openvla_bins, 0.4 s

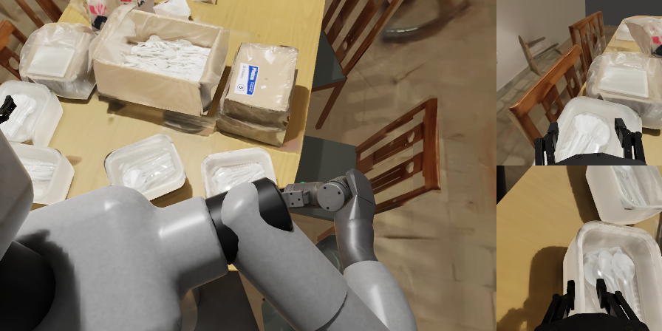R -15 85 802, -78 10 62, -16 -99 -4, 28. L -646 -159 794, -23 -77 60, 97 -19 13, 72. Camera 858, 5 -38 -92

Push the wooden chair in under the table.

151 122 88 126 130 137 117 128 128 128 128 128 128 255
